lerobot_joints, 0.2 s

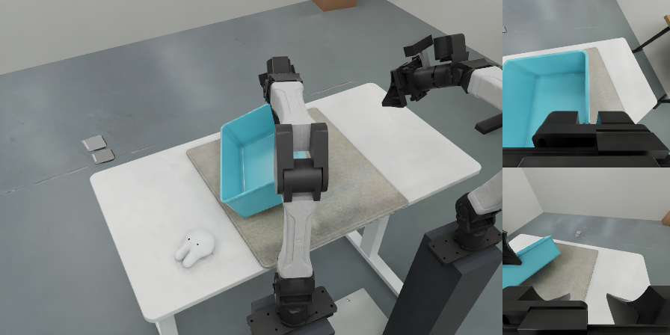R joints -7 71 64 -28 -24 -13, 354 -230 228, 79 32 -52, 35 -93 -4, 74. L joints -20 101 92 -47 16 -9, 374 57 178, 41 -44 -80, -35 -89 31, 4. Camera -437 547 960, 66 -29 -69, -40 -91 0
{"right_j1.pos": -6.6, "right_j2.pos": 70.8, "right_j3.pos": 64.0, "right_j4.pos": -28.2, "right_j5.pos": -23.9, "right_j6.pos": -13.1, "right_grip.pos": 100, "left_j1.pos": -20.3, "left_j2.pos": 101.1, "left_j3.pos": 92.2, "left_j4.pos": -46.9, "left_j5.pos": 15.9, "left_j6.pos": -9.2, "left_grip.pos": 6}

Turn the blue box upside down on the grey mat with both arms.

{"right_j1.pos": -7.6, "right_j2.pos": 71.8, "right_j3.pos": 62.4, "right_j4.pos": -25.0, "right_j5.pos": -28.8, "right_j6.pos": -15.4, "right_grip.pos": 100, "left_j1.pos": -19.7, "left_j2.pos": 103.1, "left_j3.pos": 100.5, "left_j4.pos": -50.4, "left_j5.pos": 24.0, "left_j6.pos": -16.7, "left_grip.pos": 0}
